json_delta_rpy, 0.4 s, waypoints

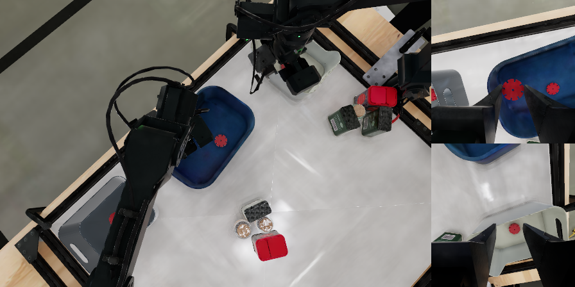R 237 -245 117, -3 0 -100, 96 -28 -2, 36. L 270 63 98, 16 -3 -99, -19 -98 0, 30. Camera 140 48 755, 11 -10 -99, -70 -72 -1

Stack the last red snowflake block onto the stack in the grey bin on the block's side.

{"right": {"position": {"x": -12.2, "y": 145.1, "z": -2.7}, "rotation": {"roll": -1.6, "pitch": -0.2, "yaw": -26.6}}, "left": {"position": {"x": -7.2, "y": 137.5, "z": 13.2}, "rotation": {"roll": 0.5, "pitch": 3.1, "yaw": 7.0}, "grip": 0.24}}
